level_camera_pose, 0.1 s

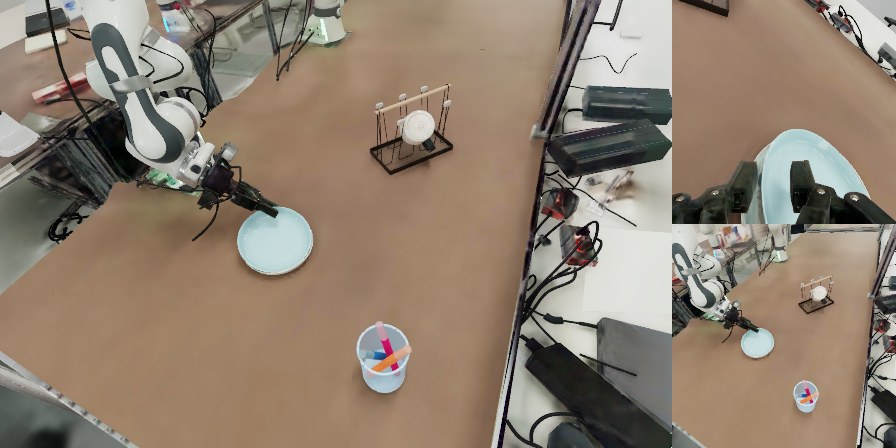R -239 670 655, 78 61 -15, 20 -46 -86, 28. Camera 738, -8 75 66, 99 11 0
R440668414578561485520454414028

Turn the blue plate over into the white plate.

R440670414578562486521455413038
